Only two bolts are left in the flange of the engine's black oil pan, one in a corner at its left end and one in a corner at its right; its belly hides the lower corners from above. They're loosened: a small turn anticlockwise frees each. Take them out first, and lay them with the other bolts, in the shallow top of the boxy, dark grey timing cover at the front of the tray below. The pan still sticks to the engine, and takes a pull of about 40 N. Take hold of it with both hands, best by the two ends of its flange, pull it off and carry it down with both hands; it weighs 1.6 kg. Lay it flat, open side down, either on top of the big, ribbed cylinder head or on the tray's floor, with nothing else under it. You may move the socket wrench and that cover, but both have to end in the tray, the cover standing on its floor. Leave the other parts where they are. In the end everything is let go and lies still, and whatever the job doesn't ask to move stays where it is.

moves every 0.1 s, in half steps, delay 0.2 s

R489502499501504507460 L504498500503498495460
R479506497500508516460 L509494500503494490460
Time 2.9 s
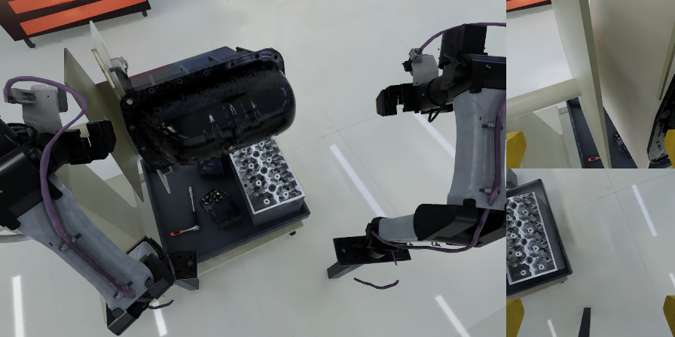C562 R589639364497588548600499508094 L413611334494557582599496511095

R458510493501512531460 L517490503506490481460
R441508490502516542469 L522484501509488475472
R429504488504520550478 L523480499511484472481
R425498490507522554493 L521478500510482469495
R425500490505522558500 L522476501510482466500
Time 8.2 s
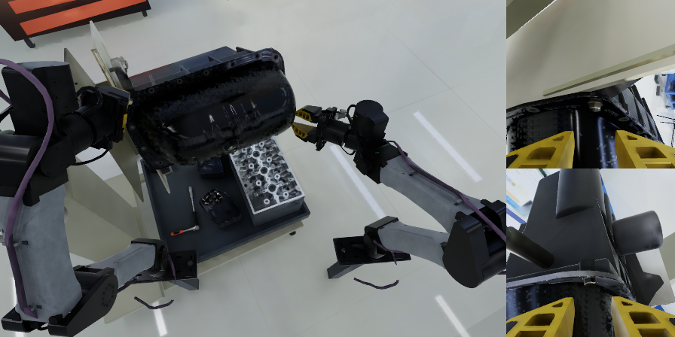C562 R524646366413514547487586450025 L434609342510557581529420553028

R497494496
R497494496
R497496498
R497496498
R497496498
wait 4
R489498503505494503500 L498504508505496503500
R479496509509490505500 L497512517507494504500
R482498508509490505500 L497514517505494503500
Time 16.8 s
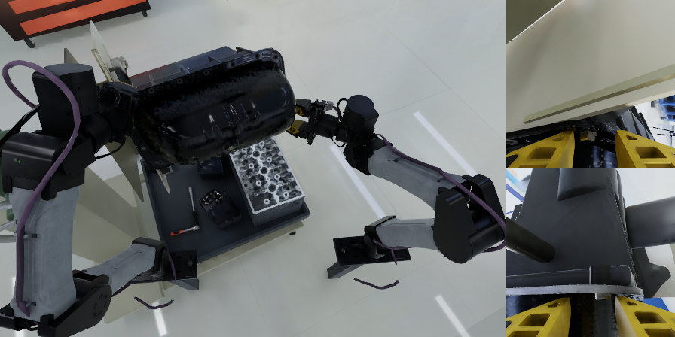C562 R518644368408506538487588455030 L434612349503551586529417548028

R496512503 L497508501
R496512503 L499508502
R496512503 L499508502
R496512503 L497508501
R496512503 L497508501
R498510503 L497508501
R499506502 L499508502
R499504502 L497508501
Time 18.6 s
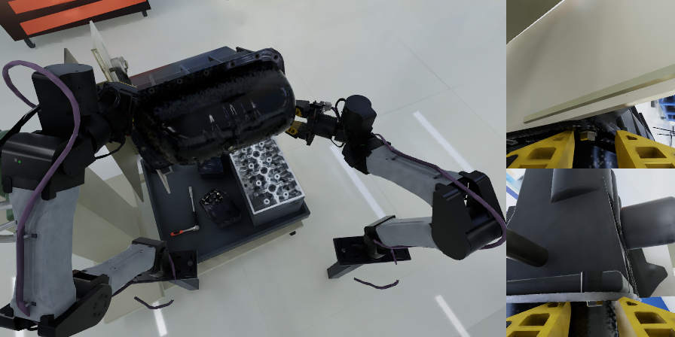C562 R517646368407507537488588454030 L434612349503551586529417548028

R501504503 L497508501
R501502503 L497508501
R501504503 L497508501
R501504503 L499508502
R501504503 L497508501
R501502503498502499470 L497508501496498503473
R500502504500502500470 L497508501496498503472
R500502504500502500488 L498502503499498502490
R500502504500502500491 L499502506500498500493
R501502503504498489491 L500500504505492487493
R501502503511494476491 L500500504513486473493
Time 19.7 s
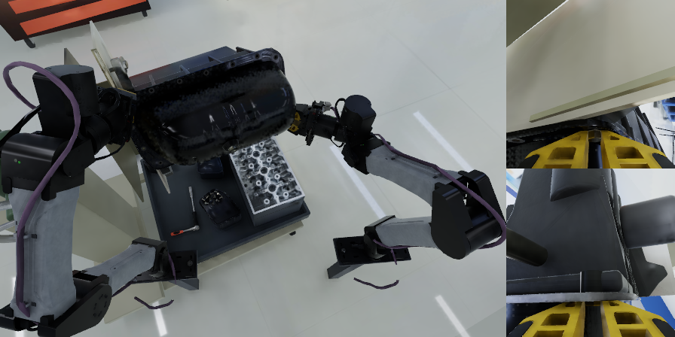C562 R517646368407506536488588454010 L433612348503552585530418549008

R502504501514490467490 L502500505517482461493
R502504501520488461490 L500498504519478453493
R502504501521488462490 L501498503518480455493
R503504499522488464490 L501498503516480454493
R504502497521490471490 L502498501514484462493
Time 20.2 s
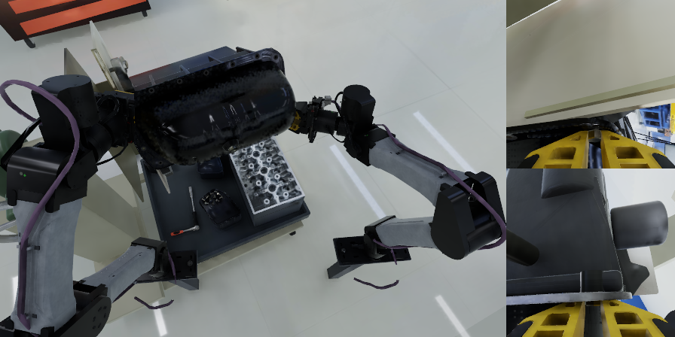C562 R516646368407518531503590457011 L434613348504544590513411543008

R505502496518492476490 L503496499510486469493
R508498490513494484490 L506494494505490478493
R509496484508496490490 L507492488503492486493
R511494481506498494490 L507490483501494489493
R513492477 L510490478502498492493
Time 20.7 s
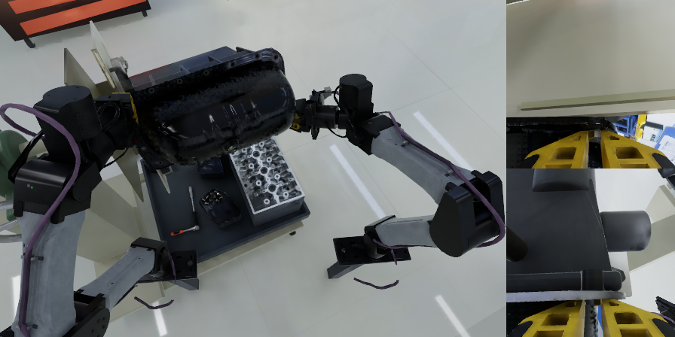C562 R516646367408529527519592466011 L434613348504537593494407537008

R514490476 L511488476502500492493
R515490474 L511486472501502494493
R515490474 L512486470501504494493
R513492477 L511486472501504494493
R511496481 L510488474502504492493
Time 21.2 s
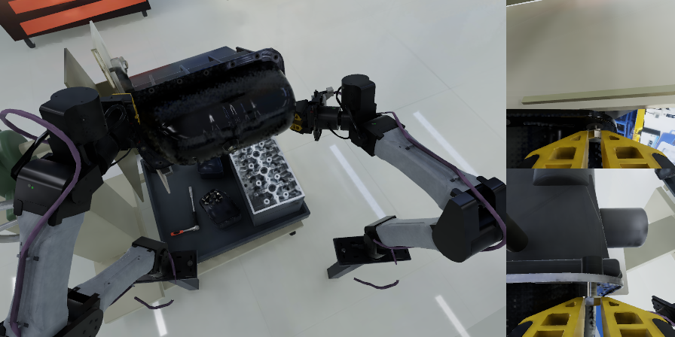C562 R517645365409530528521592467011 L434613347500537593492407536008

R508500486 L508488477500504491493
R507502488 L507488479500504491493
R507500488 L506490481499504493493
R507500488 L508490482501506494493
R507500488 L507490483501506494493
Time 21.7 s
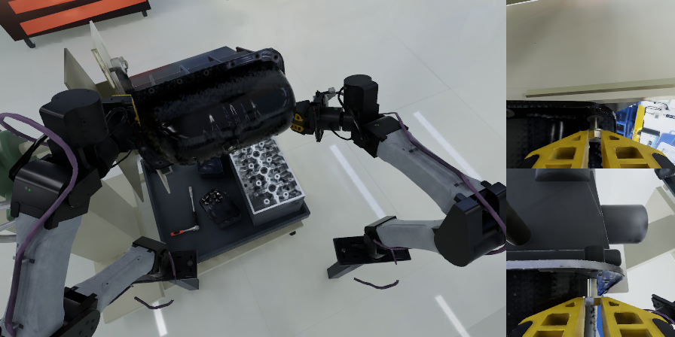C562 R518644364409531528521592467011 L435612346500537593492407536008

R507500488 L507490483501504494493
R507500488 L510490483501506494493
R504500489 L509490484501506494493
R502504492 L507490483501504494493
R502504497 L507490483501504494493
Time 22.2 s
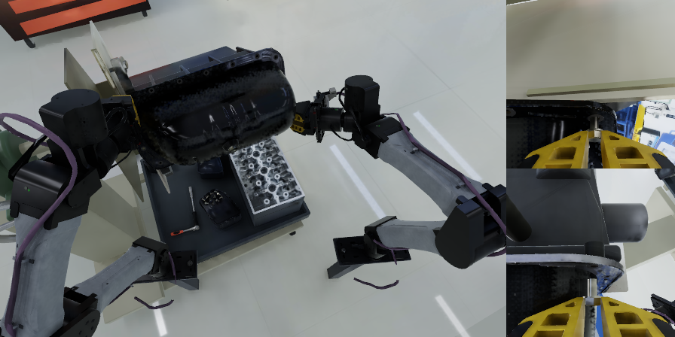C562 R518644363409530528521592468011 L435613346500537593492407537008

R501506498 L507490483501506494493
L507490483501504494493
L507490483501506494493
L509490484501506494493
L507490483501506494493
L510488483501506494493
L510490483501506494493
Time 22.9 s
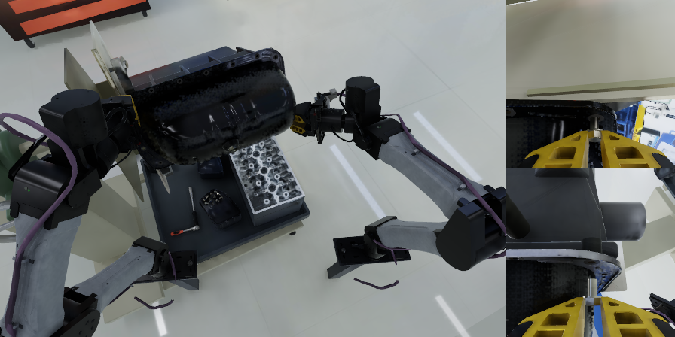C562 R519644362409531528521592468011 L435613346500537593492407537008

L510490483501506494493
L507490483501504494493
L507490483501504494493
L507488483501504494493
L507490483501504494493
L507490483501504494493
L507490483501504494493
R513500493 L513484464501504494493
R525504484 L517478445500504496493
R530516483501498498490 L500500434496500503493
R529526482502496497490 L471524433493490508493
R524536486502494492490 L451552436488484514493
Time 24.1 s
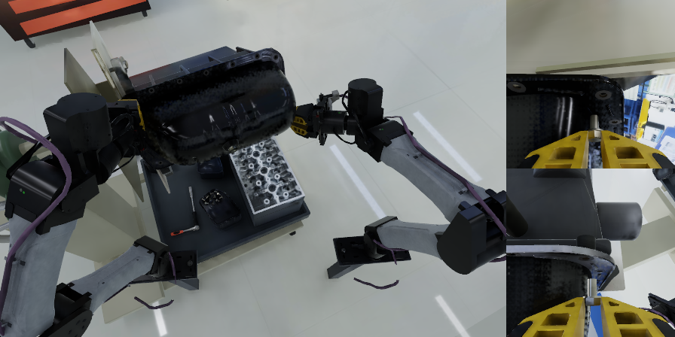C562 R521645361409531529521592468011 L439612342505539592494408539008

R516530488499494493490 L459546454489486512493
R508530493502492492490 L463556463487490516493
R504532497506492490490 L462562465486490517493
R502542501507490488490 L461576460483492518493
R501538503503492490490 L470552467489494512493
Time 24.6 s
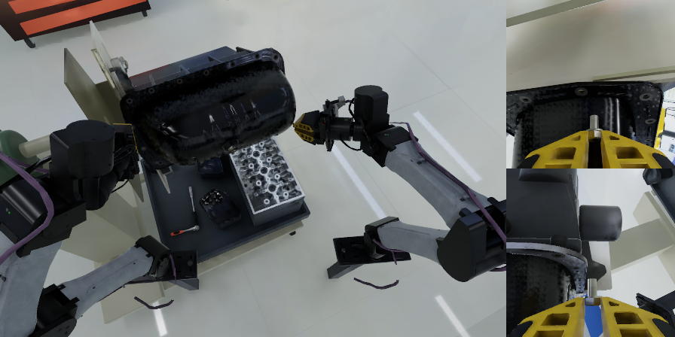C562 R525650359410534528525592471011 L434621332497546589500411546008

R501542507502494488490 L471554470488494514493
R498544508502492488490 L473560471487496516493
R497548510503492486490 L470578467483498518493
R500540509502494488490 L473556471488496514493
R498540508502494488490 L482556474489502512493
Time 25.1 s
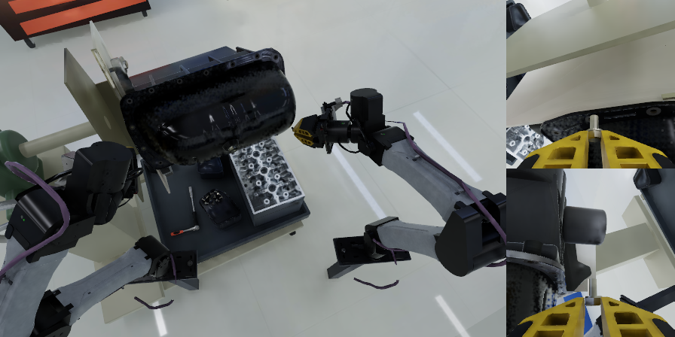C562 R525656360411538526533591476011 L429634327489555583510417555008

R496542511503494486490 L490562476488508514493
R496550516503494483490 L491582475484510516493
R497540514502498485490 L493556480489508512493
R496540516504496484492 L507552483491516511493
R490542517508492482492 L521556487491524509493
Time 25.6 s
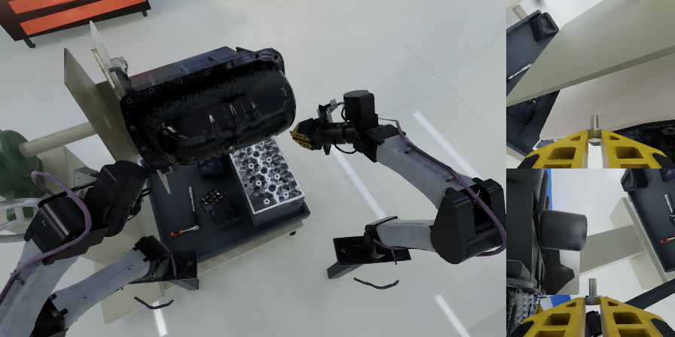C562 R525663361413544523540589480009 L427649323487562577521426564008

R490540517507492483492 L519552486492524507493
R488542521508492482492 L527546485492526507493
R486538524512490482493 L543538485493536505493
R484542528514490478493 L561546486491544509493
R483548530514488478493 L562548487491538511493
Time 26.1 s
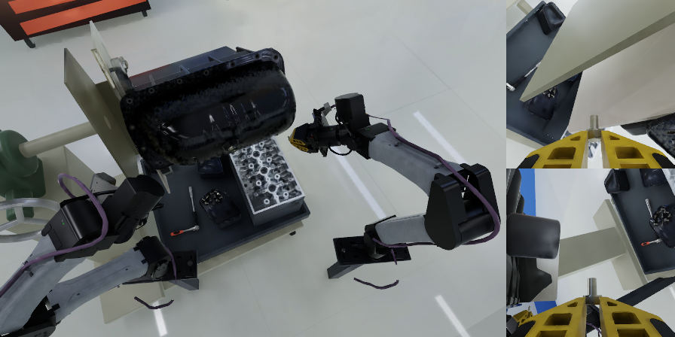C562 R524672363417552521550585484008 L432659321495567574537432564008

R486534524512492482493 L546534491493524508493
R489528524511492484493 L551534499497518510493
R489526524511492485493 L554536505500514512493
R486530524511492485493 L568544506500518516493
R486536522509492484493 L569552508503514515493
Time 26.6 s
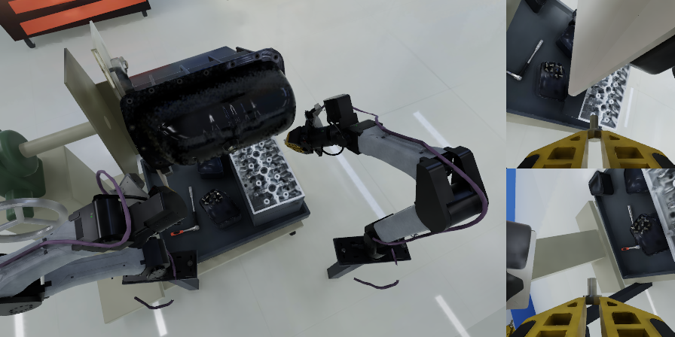C562 R522680366422560519560580493008 L443667319507572569558440556008

R486536522510492483493 L563556510504510514493
R485532526511492484493 L560560511507508513493
R488522525510494487493 L543536510506504506493
R487524523509494489493 L542540512507502504493
R487528523508494486493 L538546514507500504493
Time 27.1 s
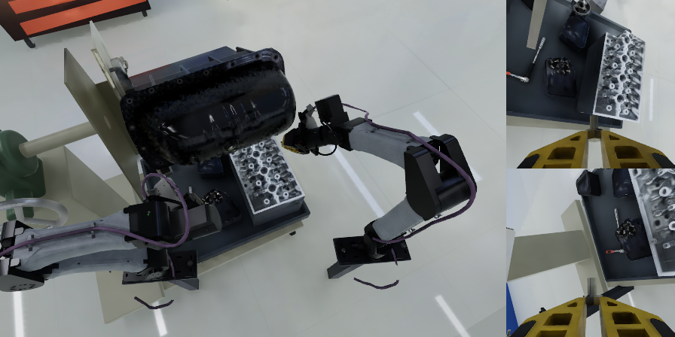C562 R520687368427566517567574500008 L456680320503574567572452550008

R485532523509492484493 L542564514505502512493
R486526522507494488493 L533550511504502509493
R488526521507494488493 L534548512506502506493
R488530521507494488492 L531552515506502506493
R485534523508492486493 L531566518504504509493
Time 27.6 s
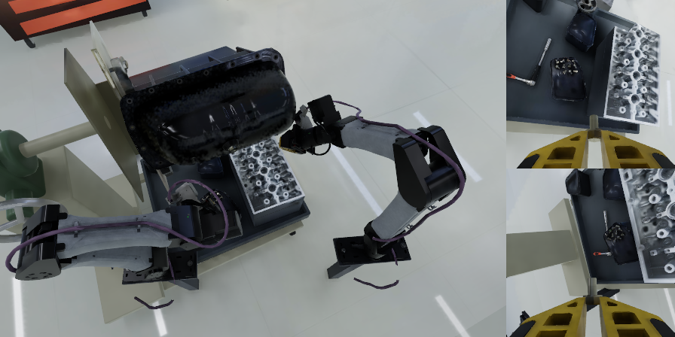C562 R519693370431570517572569506008 L462692322496575566577459550008

R487528520507494488492 L524552514504504509493
R487528520509494489493 L523554515503504506493
R486528522510494487493 L526554519503502504493
R484536525511492485493 L521572521501502510493
R486530522507494488493 L514554517502502508493
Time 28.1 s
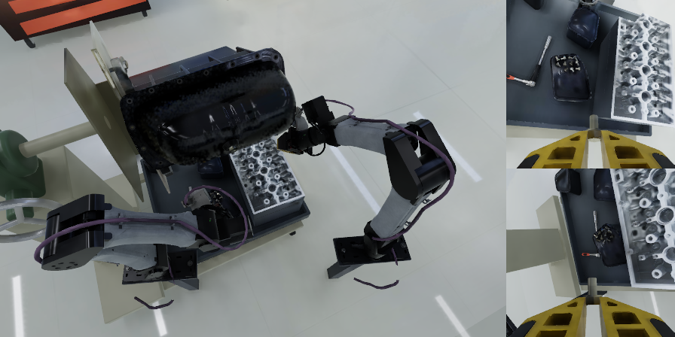C562 R518698372435574516576564512008 L467705324492575566580465549008

R486530522507494488493 L515554518502502505493
R486530522509494489493 L517558519502502505493
R483536523510492487493 L513576521500502509493
R488532518507494488493 L510558515501502507493
R487534520507494488493 L512556516500504504493
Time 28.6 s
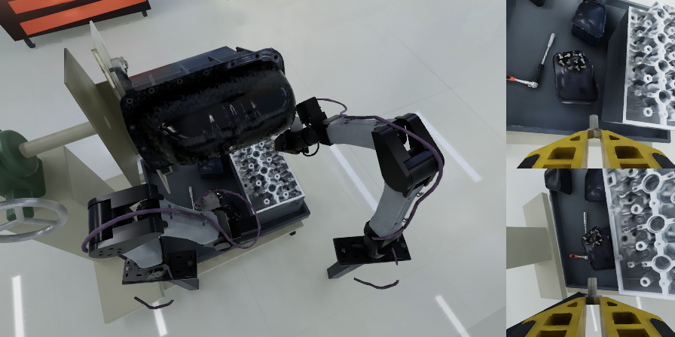C562 R516704374440578517580558518008 L469719327486575565583473549008

R486534522508494486492 L514562517500504504493
R483540523508492486493 L507578520498504508493
R486534517507494488493 L507558516497504505493
R486536517507494488493 L517556519499504502493
R485538519508494486493 L522560522498504499493
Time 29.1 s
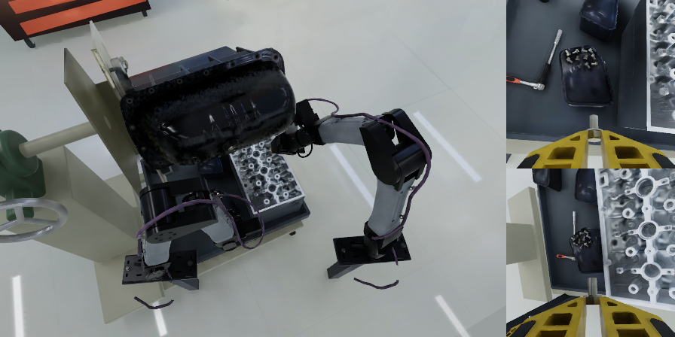C562 R514710376445582517583551524008 L468733329481575563585481549008

R481542522508492486493 L515580522495504504493
R484536516507494488493 L509560517495504504493
R485538515507494488493 L510560519495504502493
R484540516508494486493 L510564524496506500493
R481548517508492486493 L503582527494504503493
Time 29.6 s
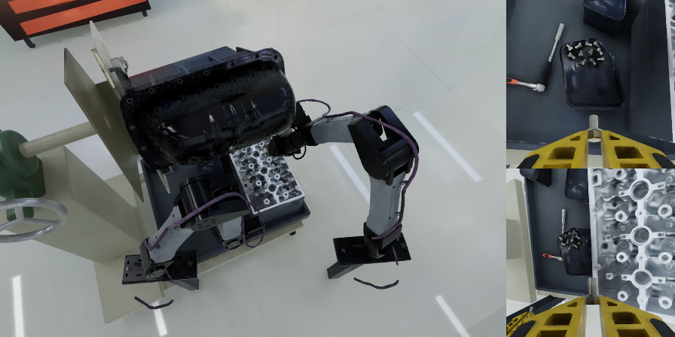C562 R512716377450585517585544530008 L468746333478576562586486548008

R485542515505494487493 L500564516494504503493
R484544512505494487493 L503560520493506501493
R482544513505494487493 L503562527493506501493
R478552511508492486493 L493578533492506502493
R483544509504494489493 L493562521491506504493
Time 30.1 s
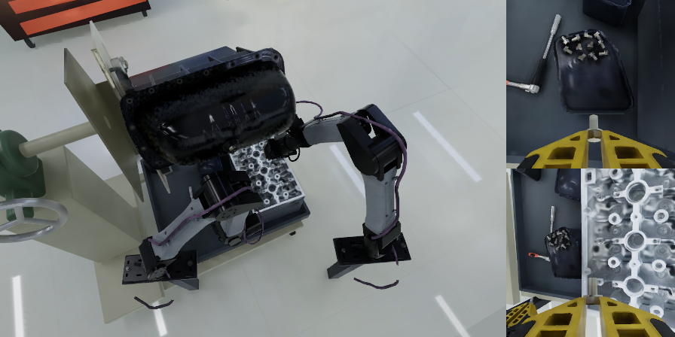C562 R510721378454587518586538535008 L467758337477577560587489548008

R484546505504496489493 L492558523490508501493
R482546508504496489493 L493560528491508500493
R476552507507494488493 L486576538490506501493
R482546504504496489493 L485560523490506501493
R482544499503496490493 L485554523490508501493
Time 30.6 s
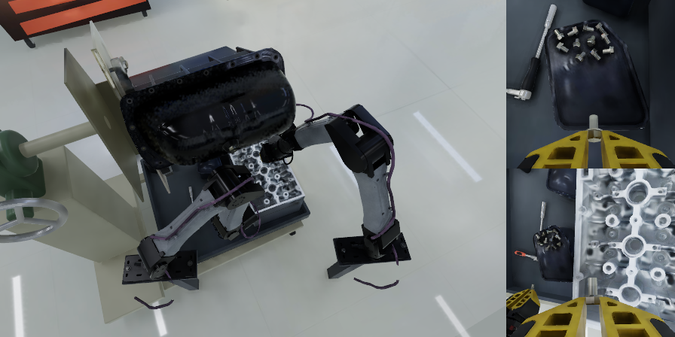C562 R507729379459589519586531541008 L464772344476579557587492548008

R482540499502498492493 L490546526491510500493
R480540503503498495493 L485552526491508500493
R482540499501498494493 L483548523491506500493
R485538498 L489538516491508500493
R488530500 L496526507493508501493
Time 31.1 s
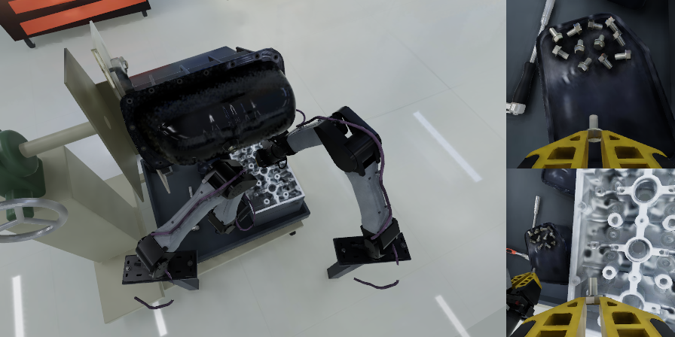C562 R504734378462590519585527544008 L460782350476581553588495548008

R488526500 L497524505494508499493
R490526501 L495522504494506499493
R491528500500502496493 L494524503494504499493
R492528498 L492522502494504499493
R490528497 L494522503494504499493
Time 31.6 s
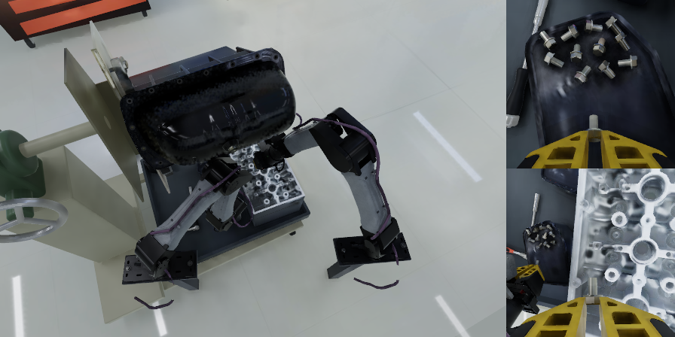C562 R502737377462591519585526546008 L457787353477582552589496546008

R490528497 L494522503496504500493
R492528498 L495520502
R494524499 L497516496
R496522500 L498510495
R497520501 L500508496
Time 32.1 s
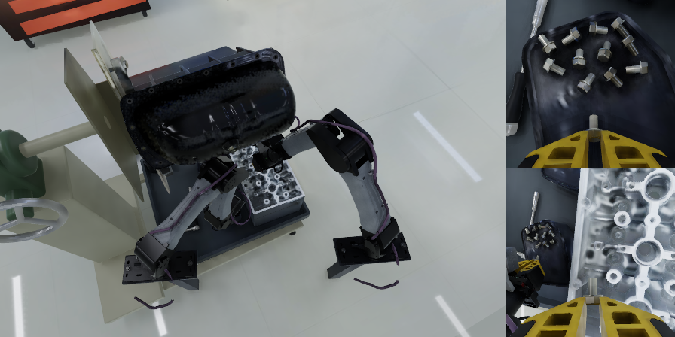C562 R501739377462591519585525547008 L456789355477583551589497545008

R497520501 L501508494
R497520501 L501508494
R497520501 L499510493
R497520501 L499510493
R497520501 L499508493
R498522499 L499508493
R498522499 L499508493
R499518497 L501508494
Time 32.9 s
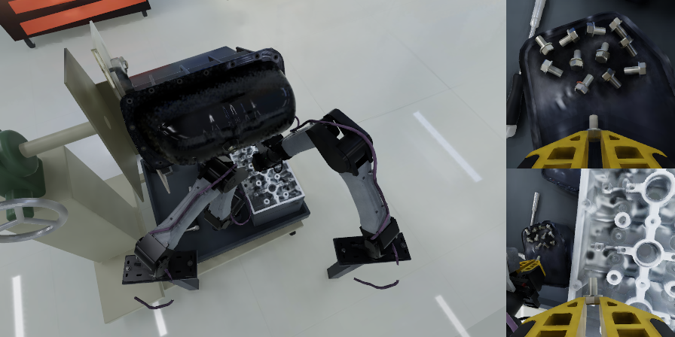C562 R501739377462591520585525547008 L456789356478583551589496545008

R498512499 L501508494
R498512499 L501508494
R498512499 L499508493
R498512499 L499510493
R498512499 L499508493
R498512499 L501508494
R499510497 L499508493
R501508498 L501508494
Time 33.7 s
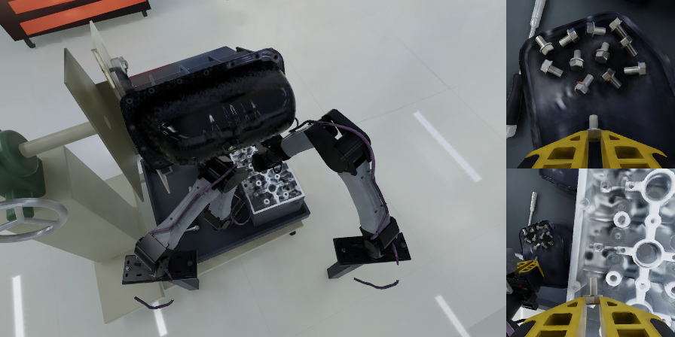C562 R501740377463591520585525547008 L456789356478583551589496545008

R503504499 L499508493
L501508494
L501508494
L501508494
L499508493
L499508493
L501510494497500498519
L501508494497500498519
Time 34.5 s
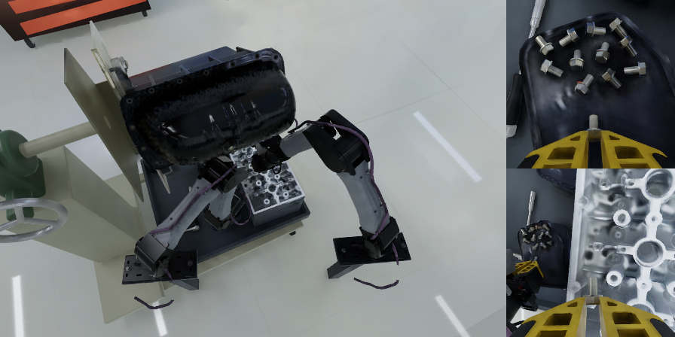C562 R500742377464591519586524546008 L456789356478583551589496545008

L499508493497500498514
L498508492
L499508493
L501508494
L517492486
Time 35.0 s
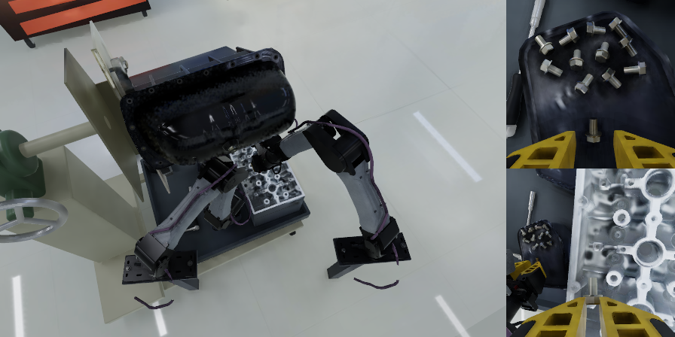C562 R500742377464591519586524546008 L456790356478583551589496545026

L532474476496500500500
L545454468496500503500
L560434467
L561424472
L538440478503492504500
L522442469501492507500
L516440459500492509500
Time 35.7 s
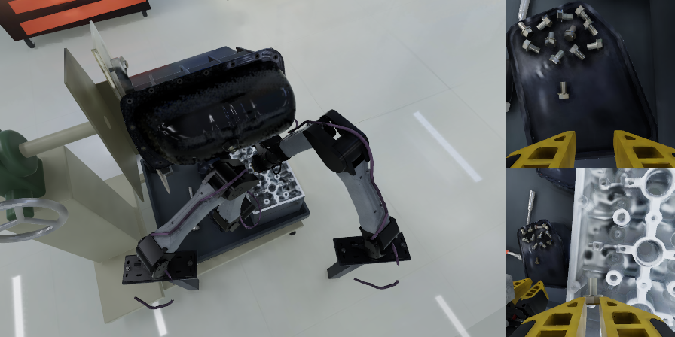C562 R501742377464591519586524546008 L467781351481584551591496541026

L521430454501492510500
L524438465503494506500
L521434471504494505500
L511428467504494505500
L510416462503494506500
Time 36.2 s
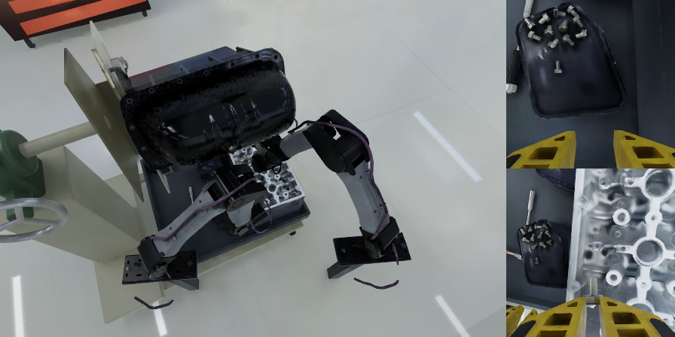C562 R501742377464591519586524546008 L474770344480583551591497541026

L510428469503496506500
L509428471503496504500
L497424469503494504500
L493412464503494504500
L496426470503496504500
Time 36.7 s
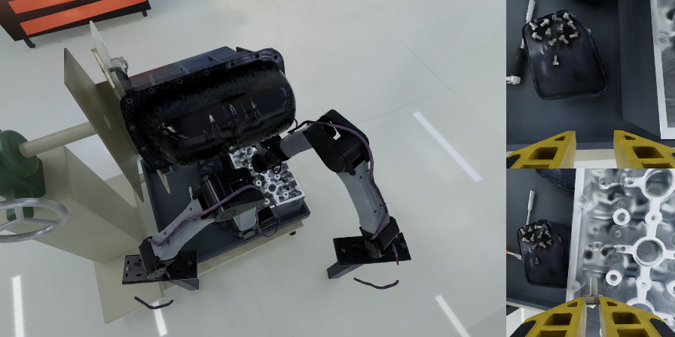C562 R501742377464591519586524546008 L480759339481583553591495541026

L494424474503496502500
L482422474503496502500
L477410471503496502500
L483422477
R490510492501498498493 L481422480504496500500
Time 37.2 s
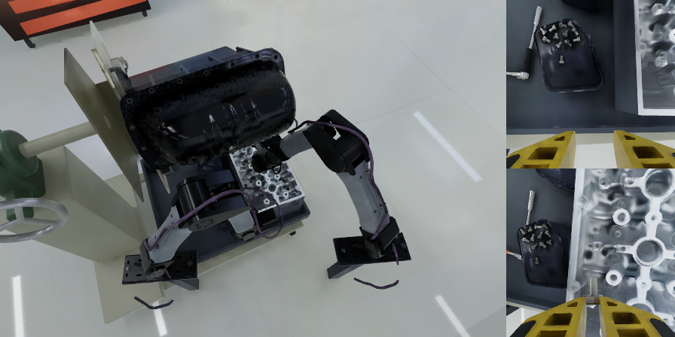C562 R501742377464591519586524546008 L481743334483583554590491542026

R482522488502496497493 L470422481503496502500
R474532481502496497493 L463412480503496499500
R476526482 L471424486
R464528478505494498493 L468426484503498499500
R452530475508494498493 L462428479503500499500
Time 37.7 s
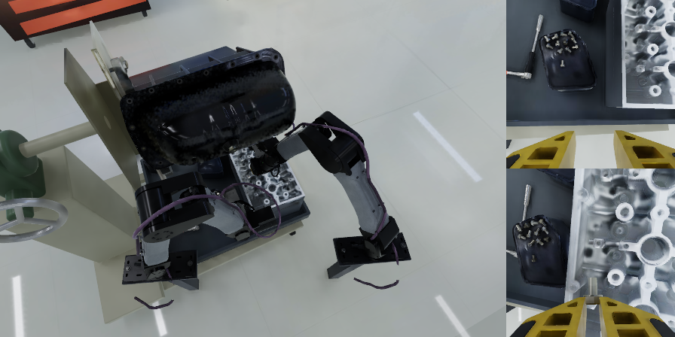C562 R500745375466592518586523546008 L480729331488582555589485542026

R439540470511494497493 L455418475504500497500
R449532472509496496493 L464430478
R451532473509498496493 L461434476505500498500
R450528479511500497493 L454436472505502498500
R440532476514498496493 L449424469507504495500
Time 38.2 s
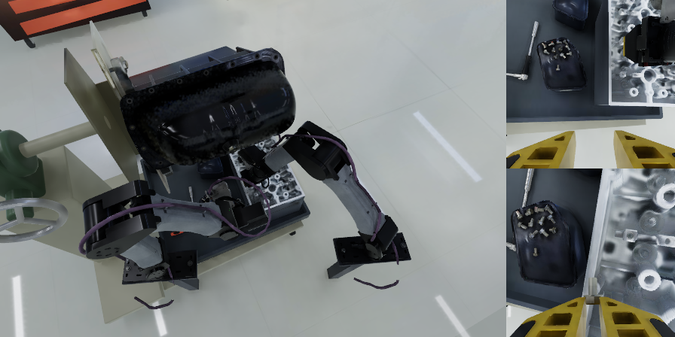C562 R491754367469593518584518552008 L478712329496581558588475541026

R451528477511498497493 L455434477507502495500
R451532473509498496493 L451438477509504496500
R451536477509498496493 L443442475508506498500
R444544478512498495493 L438432472510510494500
R460536478508498493493 L449444481509506496500
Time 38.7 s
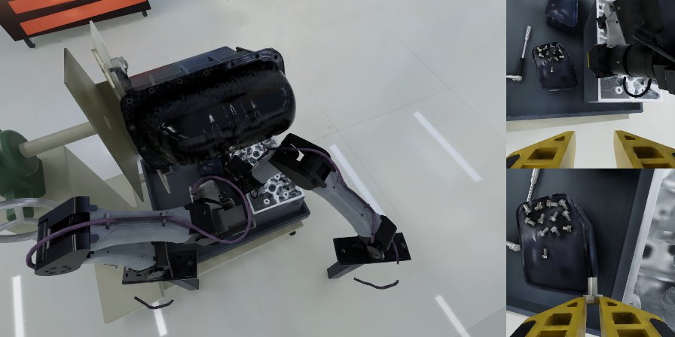C562 R481761362471593522582513555008 L473699325506578562586464536026

R466546474508498490493 L445448483509510496500
R468554480508498490493 L440448485508512498500
R461566483509496491493 L436438483509518491500
R479552484508498490493 L452452487507514495500
R490556485506496490493 L456464489506514497500
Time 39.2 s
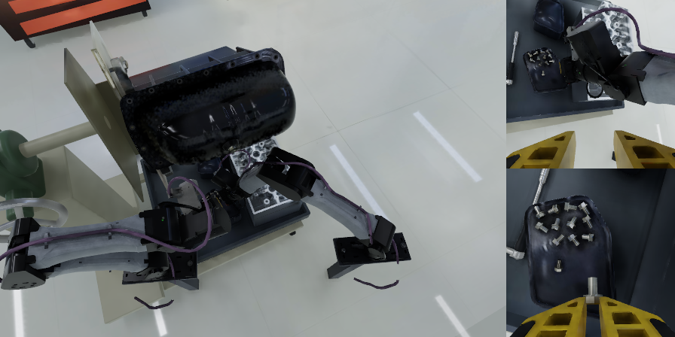C562 R470770358472592526581508558008 L465686321520573566583452529026

R496552495505498491493 L461470492504516500500
R492554502507498492493 L463462493505516491500
R497552496507496492493 L467464493505516491500
R499546493505496491493 L478472490503518495500
R500528491504496493493 L490478490500516496500
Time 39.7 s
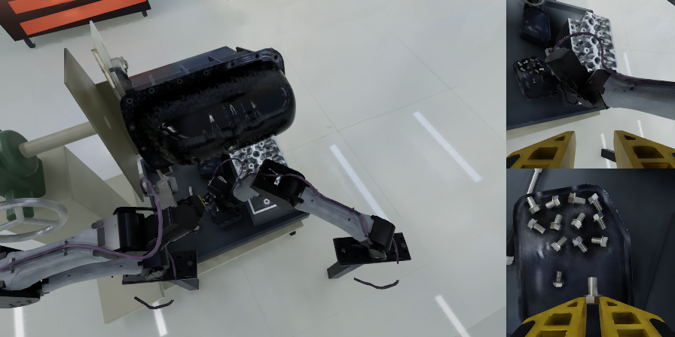C562 R466782357475592528580504560008 L456678321530566569579443520026

R498522495505496496493 L499478490501516494500
R499516497505496496493 L503480490501514494500
R499520497505494496493 L504480493503512490500
R502522497505494496493 L503480495501512489500
R503524495506494494493 L505478496502510488500
